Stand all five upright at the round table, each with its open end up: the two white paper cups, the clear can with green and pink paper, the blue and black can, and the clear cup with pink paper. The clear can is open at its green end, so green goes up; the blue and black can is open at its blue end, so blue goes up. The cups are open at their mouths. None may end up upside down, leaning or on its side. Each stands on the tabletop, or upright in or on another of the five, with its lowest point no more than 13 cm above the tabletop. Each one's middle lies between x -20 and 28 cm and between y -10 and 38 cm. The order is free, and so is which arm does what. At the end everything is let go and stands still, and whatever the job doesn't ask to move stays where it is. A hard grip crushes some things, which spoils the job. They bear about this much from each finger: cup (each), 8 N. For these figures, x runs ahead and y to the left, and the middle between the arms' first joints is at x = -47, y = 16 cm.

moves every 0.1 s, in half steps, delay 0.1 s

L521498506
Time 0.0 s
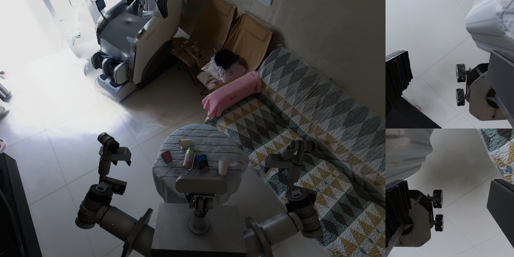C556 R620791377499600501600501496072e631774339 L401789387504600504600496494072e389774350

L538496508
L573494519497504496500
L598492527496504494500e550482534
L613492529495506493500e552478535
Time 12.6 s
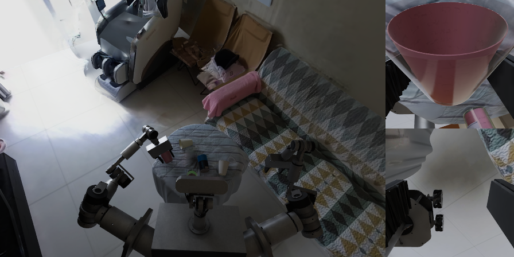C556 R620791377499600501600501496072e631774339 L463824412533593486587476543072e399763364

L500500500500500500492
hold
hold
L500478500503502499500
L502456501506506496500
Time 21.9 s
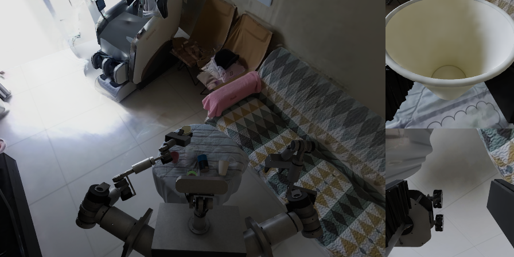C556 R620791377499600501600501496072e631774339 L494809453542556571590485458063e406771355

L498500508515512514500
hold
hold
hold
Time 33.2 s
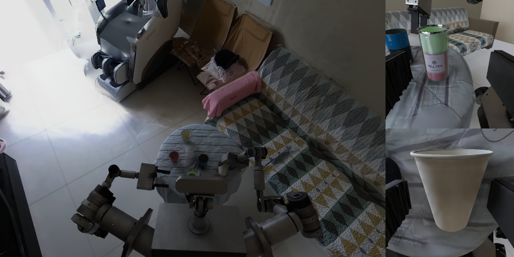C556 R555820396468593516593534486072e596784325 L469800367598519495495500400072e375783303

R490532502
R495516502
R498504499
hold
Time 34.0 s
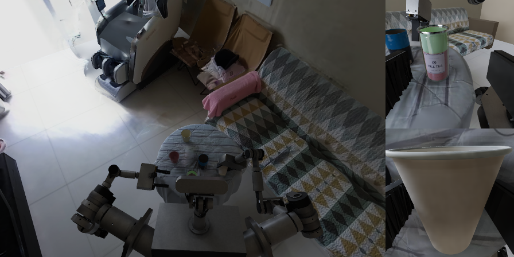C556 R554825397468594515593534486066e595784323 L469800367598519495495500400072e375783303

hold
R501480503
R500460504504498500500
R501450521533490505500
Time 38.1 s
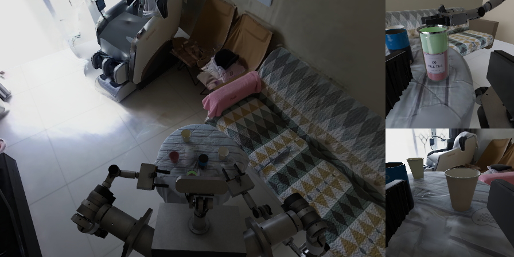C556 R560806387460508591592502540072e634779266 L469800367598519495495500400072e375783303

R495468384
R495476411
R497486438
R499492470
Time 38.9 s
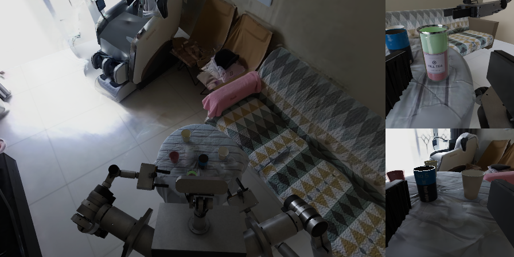C556 R559800364460508591592502540072e635766246 L469800367598519495495500400072e375783303

hold
hold
hold
hold
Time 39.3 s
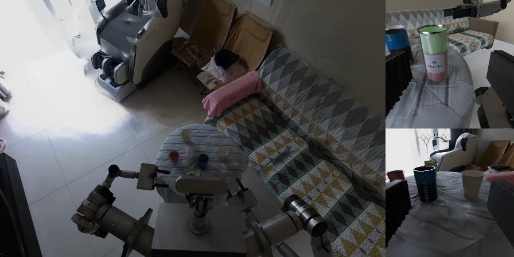C556 R559800364460508591592502540072e635766246 L469800367598519495495500400072e375783303

hold
hold
hold
hold
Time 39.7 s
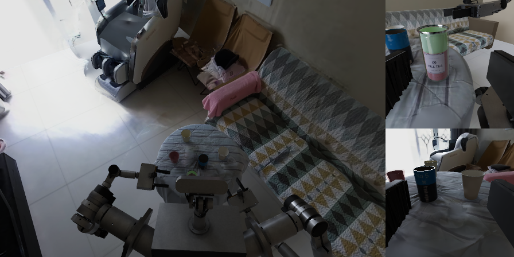C556 R559800364460508591592502540072e635766246 L469800367598519495495500400072e375783303

hold
hold
hold
hold
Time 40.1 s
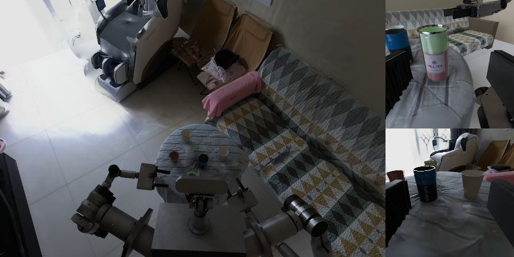C556 R559800364460508591592502540072e635766246 L469800367598519495495500400072e375783303

done
